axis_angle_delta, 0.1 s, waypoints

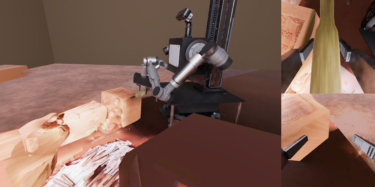R 317 -399 294, 79 0 -62, 0 -100 0, 92. L 300 -76 300, -3 -47 -88, -88 42 -20, 45. Camera 436 1045 702, -10 -93 -34, -99 10 0

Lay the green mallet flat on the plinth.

right position: 0.0 0.0 0.0
left position: 3.3 -2.6 0.4; rotation: -0.07 0.09 0.99 6.1; gripper: 0.0
